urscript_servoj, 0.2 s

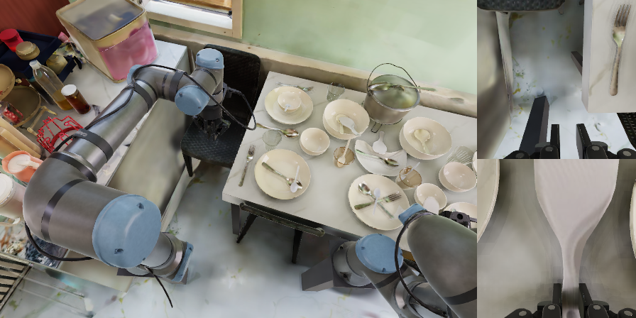R joints -144 -77 -157 -27 100 -43, 93 -660 18, 25 -4 -97, -18 -98 0, 18. L joints -105 -88 -103 -89 91 1, 375 150 233, -14 4 -99, -27 -96 0, 19. Camera -177 30 1049, 49 2 -87, 5 -100 0
servoj([-2.5121, -1.3423, -2.7368, -0.4777, 1.7461, -0.7562]) # right
rq_move(203) # right
servoj([-1.8267, -1.5292, -1.8043, -1.5458, 1.5840, 0.0109]) # left
rq_move(201) # left

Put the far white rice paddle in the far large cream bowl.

servoj([-2.5140, -1.3280, -2.7313, -0.4974, 1.7481, -0.7569]) # right
rq_move(255) # right
servoj([-1.8274, -1.5292, -1.8039, -1.5470, 1.5840, 0.0099]) # left
rq_move(200) # left
